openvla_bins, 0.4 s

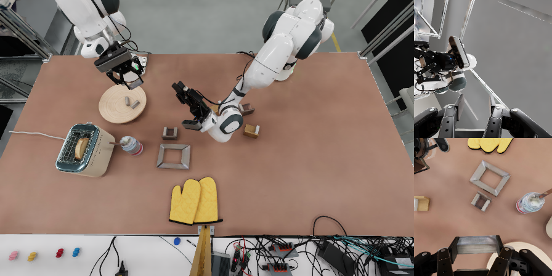R -320 -241 728, 23 54 81, -85 52 -11, 62. L -116 -207 640, -59 -58 -57, 62 12 -77, 44. Camera 931, -1 -35 -94

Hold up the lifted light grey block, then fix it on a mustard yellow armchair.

153 124 101 116 124 107 63 128 128 128 128 129 128 127
